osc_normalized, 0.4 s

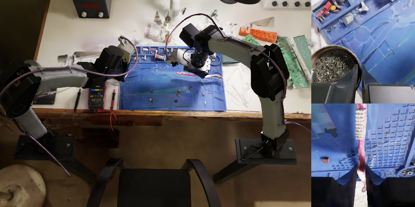R 305 -185 44, -1 7 -100, 99 -12 -2, 14. L 308 131 63, 65 -42 -64, -55 -83 -1, 6. Camera -251 6 1006, 40 0 -92, 2 -100 1

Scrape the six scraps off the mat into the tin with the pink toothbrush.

[-0.038, -0.113, -0.008, -0.010, 0.002, 0.045, 1.00, -0.195, -0.210, -0.005, -0.002, -0.005, -0.058, 1.00]
